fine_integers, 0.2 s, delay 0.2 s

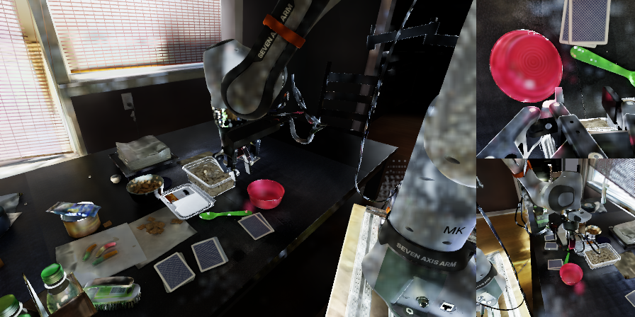R 416 -65 137, -10 -15 -98, 47 86 -18, 45. Camera 130 454 493, 44 -77 -46, -87 -50 0
41611,-6517,13703,-7603,-29741,2645,4477

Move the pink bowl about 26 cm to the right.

41449,-8740,10008,-9242,-28918,3913,4187
